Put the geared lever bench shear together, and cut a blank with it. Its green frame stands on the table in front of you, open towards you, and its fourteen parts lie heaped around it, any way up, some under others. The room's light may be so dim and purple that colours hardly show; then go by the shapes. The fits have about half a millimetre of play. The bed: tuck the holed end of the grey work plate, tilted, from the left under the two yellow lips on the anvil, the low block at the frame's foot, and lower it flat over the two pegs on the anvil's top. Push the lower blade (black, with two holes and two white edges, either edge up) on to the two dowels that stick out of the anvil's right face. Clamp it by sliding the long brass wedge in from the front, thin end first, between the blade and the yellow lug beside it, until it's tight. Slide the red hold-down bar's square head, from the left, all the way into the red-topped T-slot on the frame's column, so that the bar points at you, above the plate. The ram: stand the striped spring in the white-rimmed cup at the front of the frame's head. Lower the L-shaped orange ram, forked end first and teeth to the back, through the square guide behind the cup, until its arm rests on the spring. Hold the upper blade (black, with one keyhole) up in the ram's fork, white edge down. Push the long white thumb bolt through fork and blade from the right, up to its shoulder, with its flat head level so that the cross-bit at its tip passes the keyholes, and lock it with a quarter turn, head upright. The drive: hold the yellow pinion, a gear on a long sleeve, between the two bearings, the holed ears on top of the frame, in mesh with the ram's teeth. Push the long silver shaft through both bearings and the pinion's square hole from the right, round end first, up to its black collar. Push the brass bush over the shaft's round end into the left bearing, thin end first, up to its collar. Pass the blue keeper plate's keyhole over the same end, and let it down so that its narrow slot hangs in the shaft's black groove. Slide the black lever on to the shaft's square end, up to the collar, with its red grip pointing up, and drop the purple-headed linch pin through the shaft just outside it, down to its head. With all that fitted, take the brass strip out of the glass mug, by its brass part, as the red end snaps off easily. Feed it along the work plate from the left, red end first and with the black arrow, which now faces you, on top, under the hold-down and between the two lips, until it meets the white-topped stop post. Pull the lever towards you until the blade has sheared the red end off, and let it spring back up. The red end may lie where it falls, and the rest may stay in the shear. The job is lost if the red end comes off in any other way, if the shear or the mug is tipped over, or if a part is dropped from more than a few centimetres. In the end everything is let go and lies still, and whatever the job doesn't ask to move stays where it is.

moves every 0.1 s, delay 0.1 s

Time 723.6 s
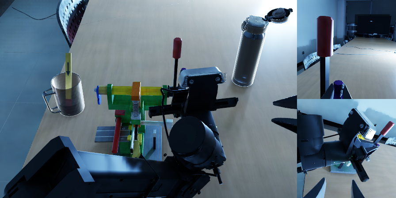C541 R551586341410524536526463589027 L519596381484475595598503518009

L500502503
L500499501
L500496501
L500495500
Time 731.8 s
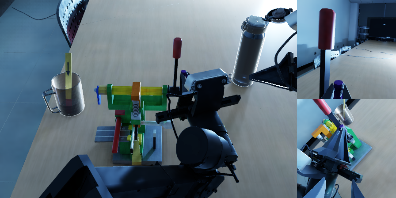C541 R549587364421545540560552560027 L519597381471473592595500530009

R495499511491505501500
R496500510492505500500
R496499509494504500500
R496499508495503500500
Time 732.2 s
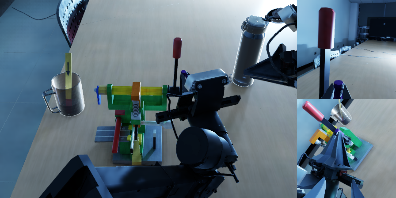C541 R547587367422548539562560551027 L519597381472473592595500530009

R496499508495503500500
R496499508495503500500
R498499505498502500500
R500499503
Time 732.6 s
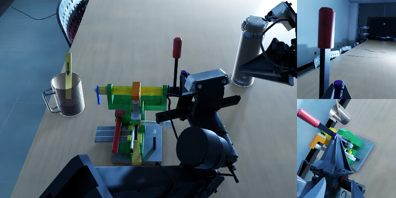C541 R546587369422550538563565544027 L519597381472473592595501530009

R500499502
R500499502
R500499502
R501498502
